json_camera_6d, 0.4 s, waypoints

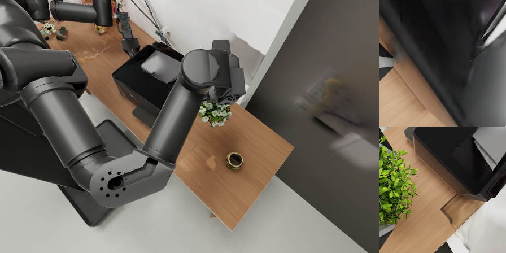R 83 -89 658, -7 12 99, 100 -6 7, 83. L -280 -328 1002, 14 86 50, -95 25 -17, 0. Camera 863, 4 -42 -90
{"right": {"position": [0.083, -0.089, 0.658], "rotation": [-0.069, -0.991, 0.112, 0.995, -0.061, 0.073], "gripper": 0.083}, "left": {"position": [-0.280, -0.328, 1.002], "rotation": [0.268, 0.452, -0.851, -0.953, 0.252, -0.167], "gripper": 0.000}}

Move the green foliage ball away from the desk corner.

{"right": {"position": [0.083, -0.089, 0.658], "rotation": [-0.068, -0.991, 0.111, 0.996, -0.061, 0.072], "gripper": 0.073}, "left": {"position": [-0.258, -0.314, 0.984], "rotation": [0.233, 0.433, -0.871, -0.960, 0.246, -0.135], "gripper": 0.000}}
